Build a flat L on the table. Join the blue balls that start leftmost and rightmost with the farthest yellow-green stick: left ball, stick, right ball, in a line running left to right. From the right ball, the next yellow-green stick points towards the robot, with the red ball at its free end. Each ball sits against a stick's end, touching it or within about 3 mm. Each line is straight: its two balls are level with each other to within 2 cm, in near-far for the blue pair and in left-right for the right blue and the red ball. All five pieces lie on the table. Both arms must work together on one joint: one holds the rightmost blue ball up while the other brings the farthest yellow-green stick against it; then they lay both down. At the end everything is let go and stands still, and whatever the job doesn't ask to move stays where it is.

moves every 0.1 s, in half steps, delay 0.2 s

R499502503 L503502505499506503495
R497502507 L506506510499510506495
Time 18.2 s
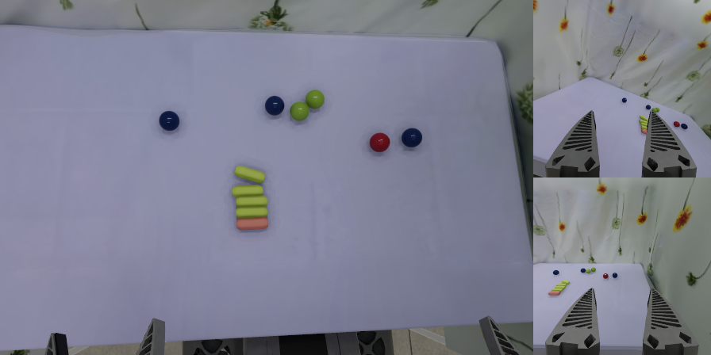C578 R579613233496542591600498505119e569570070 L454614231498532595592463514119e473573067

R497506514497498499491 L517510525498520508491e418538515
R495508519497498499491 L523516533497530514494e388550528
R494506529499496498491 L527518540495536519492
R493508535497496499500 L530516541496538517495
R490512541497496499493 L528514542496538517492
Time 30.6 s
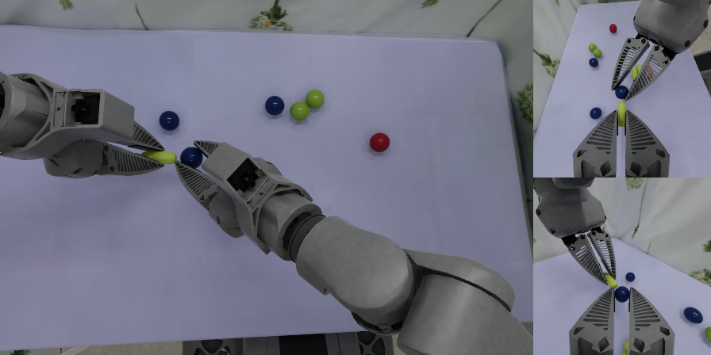C578 R468637287444565551565497576033e576598189 L457640286542591503502502400016e423521206

R498494504 L508498502
R497494502e510496505 L506500501
R498496501e510496505 L504500500500500500490
R499494503
R497494502 L503498501500500500504
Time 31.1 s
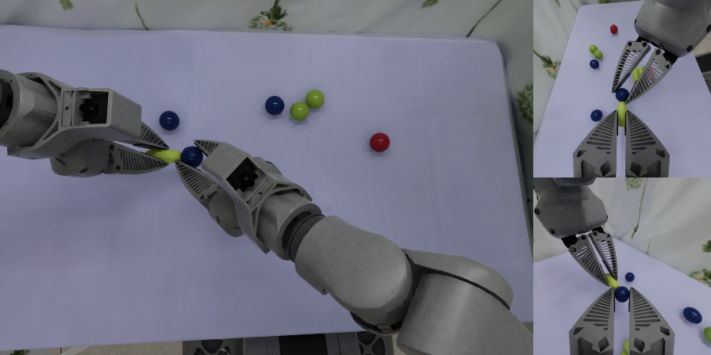C578 R468637287444565551565496576033e576598189 L458640287542591503503502400016e423520205

R498496501
R498496501
R498496501
hold
hold
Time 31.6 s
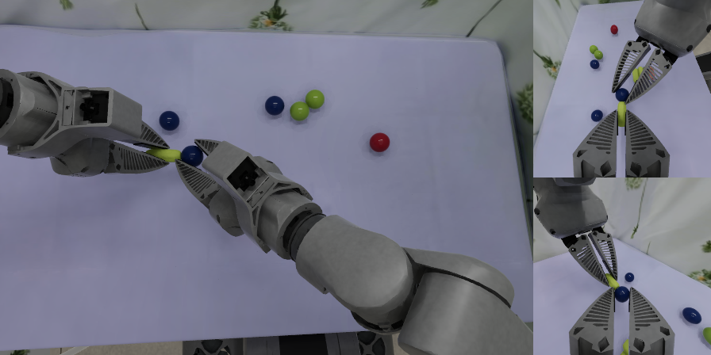C578 R468636287444565551565496576033e577598189 L458640287542591504503503400016e424520206

hold
R497510499 L502510499
R497520499 L502520499
R499534498 L503536498499500498490
R501540497 L503542498
R501532497 L502534496500500500504
R499526498 L502528496
R498526497 L502526496
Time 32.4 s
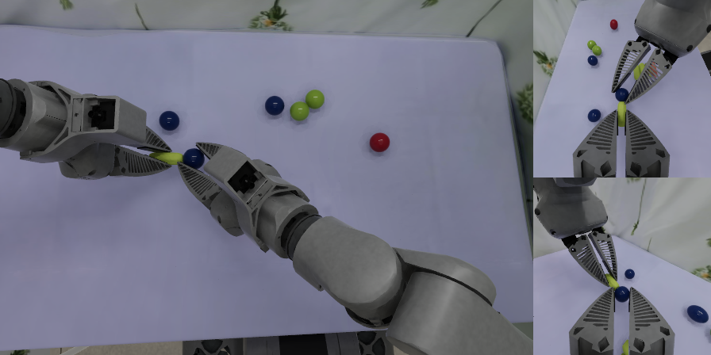C578 R468642288444565552565496576033e578598188 L458646287542591504503503400016e425524207

R497524495 L501526494
R498520497 L502522496
R499516498 L502518496
R499514498 L503516498499502498490
R499514498 L502516499499502498504
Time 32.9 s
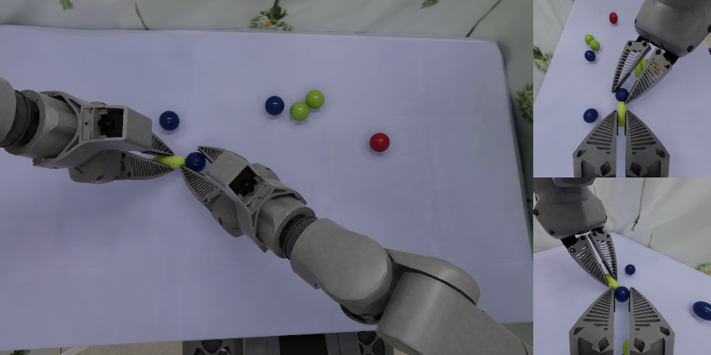C578 R468647287444565551565496576033e578599187 L458651287542591504504503400016e426526208

R498514497 L502514496
R500514496 L504510495
R502512496 L505506497
R502510496 L506504499500500500490
R501508497 L506502499
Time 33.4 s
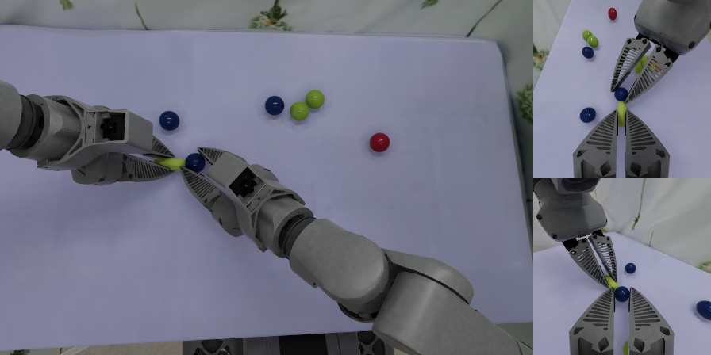C578 R468649288444565551565496576032e578600187 L458654287542591504504502400016e427528209

R501508497 L503500498500500500504
R500506496
R500506496
R500506496 L503500498
R500506496 L503500498
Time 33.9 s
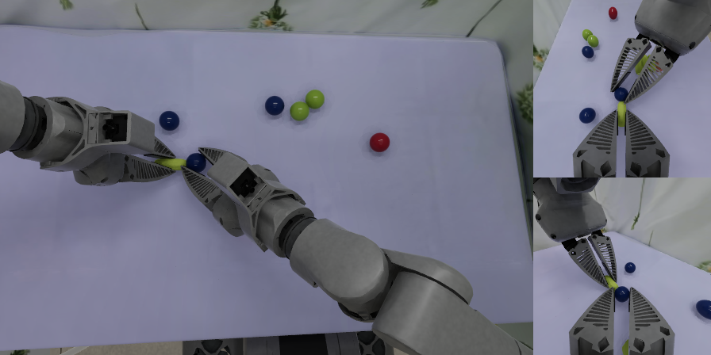C578 R468649288444565552565496576032e578600187 L458654287542591504504502400016e427528209

R500506496
R500506496 L503500498500502500514
R500506496 L503498498500502500509
R501508494 L502498499500502500505
R503510498
R503506498 L494490501
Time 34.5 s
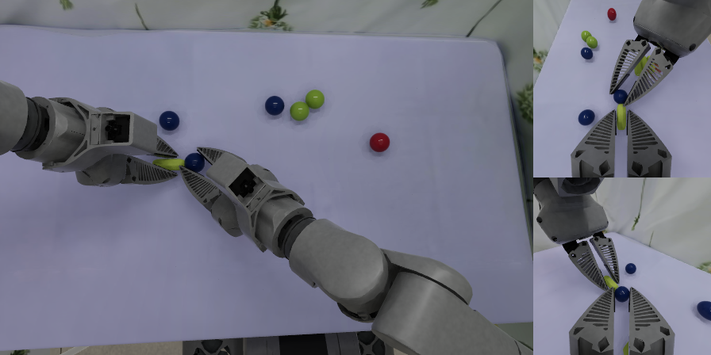C578 R467649287443564551565496576032e578600187 L459654286542591503503502400025e426528208

R504504500 L493482500
R503504501 L489470505501496497506
L485462509501492497507
L486466523500484493511
L489472532500478488508
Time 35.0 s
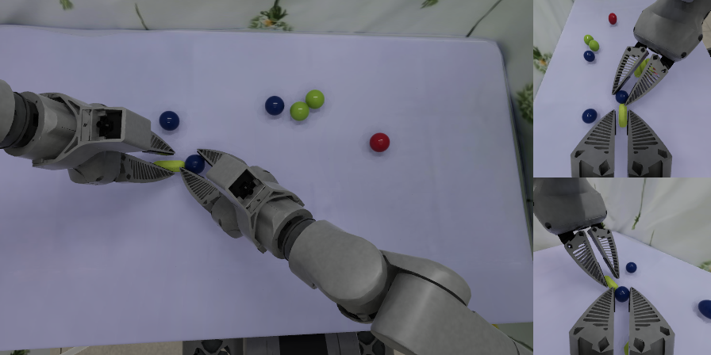C578 R467649287444565551565496576032e578600186 L457649287543590504505502400029e425527208

L484488535499472487511
L484498535498468485508
L484504535498468485511
L487504532497472488508
L489506523498478492505
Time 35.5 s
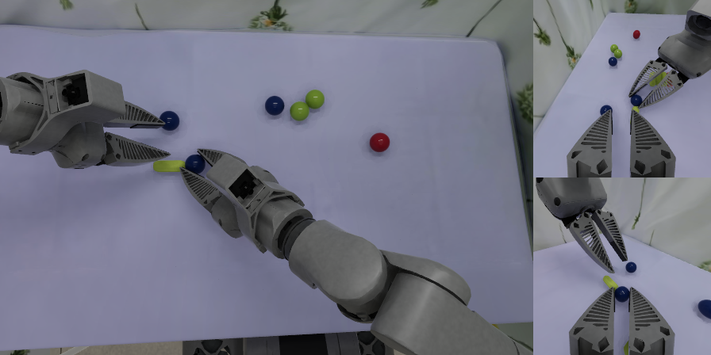C578 R467649287444565551565496576032e578600186 L456644296552584515528500404045e424528207

L491504520499484494500
L492502517500486493500
L492502514500488496500
L493502511500488496500
L494500513500490496500
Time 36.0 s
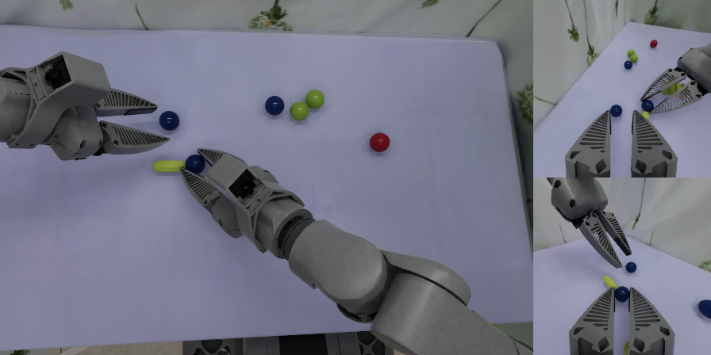C578 R467649287444565551565496576032e578600186 L455645301555581522541497409049e423530207

L495504510500490496500
L496502512500490496500
L497502507498494497500
L495504503
L497504499
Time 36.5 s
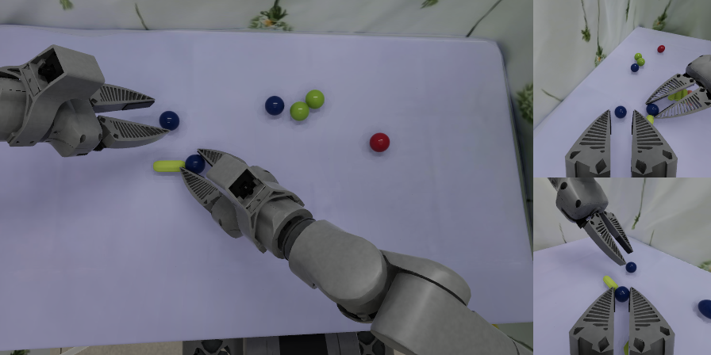C578 R467649287444565551565496576032e578600186 L454644304556579526547495412049e423531206

hold
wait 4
L504504502
L507510503
L512522504
L514528508
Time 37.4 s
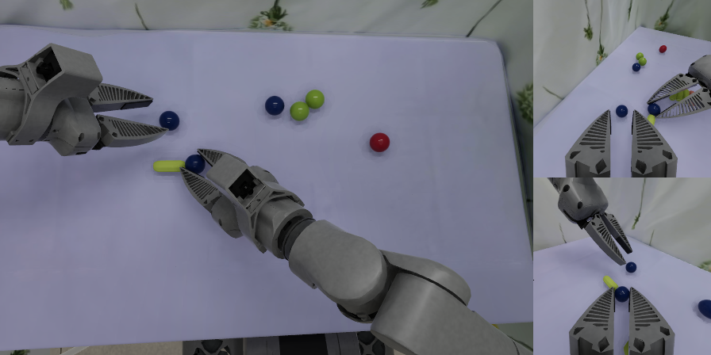C578 R467649287444565551565496576032e578600186 L455645304556579526548495412049e425533207

L513522506
L510518505
L509516506
L509516504
L509514504
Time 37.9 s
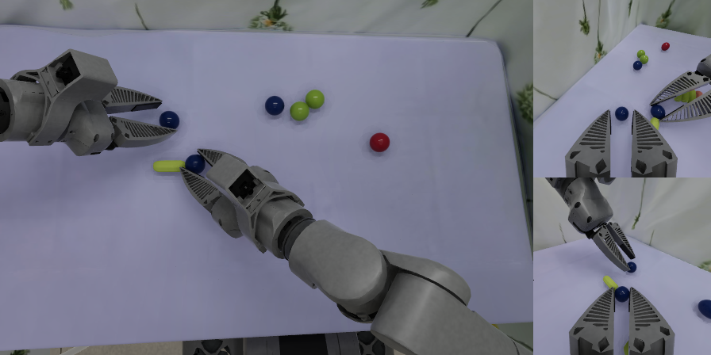C578 R467649287444565551565496576032e578600186 L457651305556579526548495412049e428536209

L508512505
L506508501e499504498
L507508500e497504499
L500518496
L501514497
